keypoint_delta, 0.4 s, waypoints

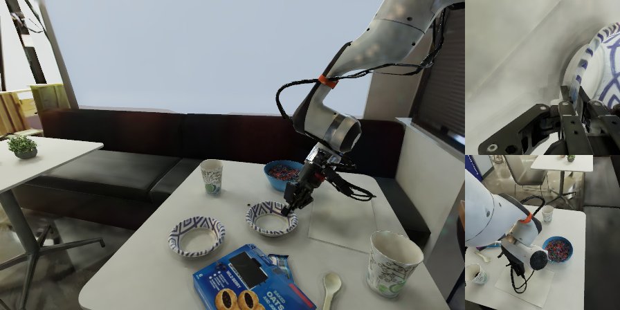R 158 445 570, -58 75 -32, -65 -66 -37, 11. Camera 471, -1 40 92, 100 2 0

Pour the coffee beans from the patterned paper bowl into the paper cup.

R510483506511509504491489493
